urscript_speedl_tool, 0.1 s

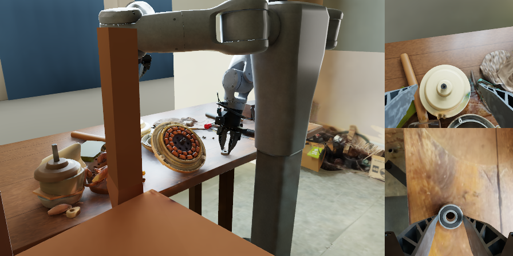R 120 400 1005, -17 98 -13, -61 0 79, 31. L -242 165 1162, -29 84 46, 85 0 53, 83. Camera 418, 0 30 95, 100 0 0

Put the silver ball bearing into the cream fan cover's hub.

speedl(in_tool([0.006, 0.009, -0.010, -0.04, 0.05, -0.04]), a=5) # right
rq_move(255) # right
speedl(in_tool([0.000, 0.000, 0.000, 0.00, 0.00, 0.00]), a=5) # left
rq_move(0) # left
